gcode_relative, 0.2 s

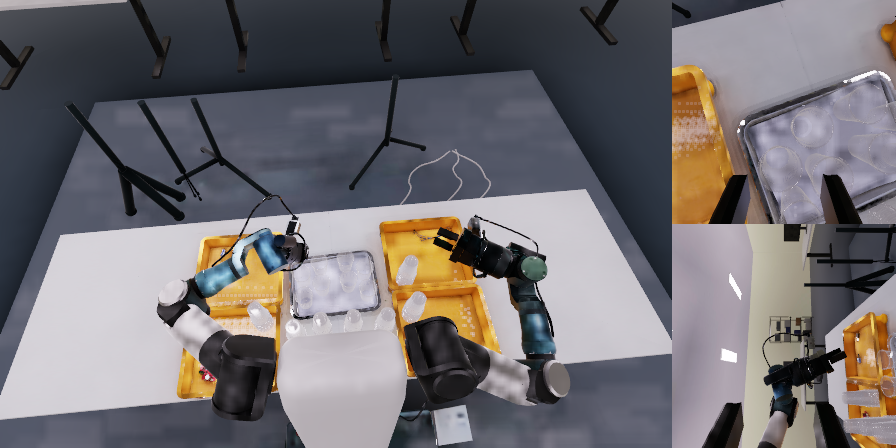R 325 -315 441, 55 83 0, -1 0 -100, 48. L 422 121 244, 41 -23 -88, -32 -94 10, 48. Camera -145 6 1334, 52 -2 -85, -9 -100 -2

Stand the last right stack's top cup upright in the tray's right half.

T1 G91 G1 X-6.1 Y-20.9 Z15.5 A0.0 B0.0 C0.0 S48.2
T2 G91 G1 X-6.4 Y21.7 Z16.0 A0.0 B0.0 C0.0 S48.2
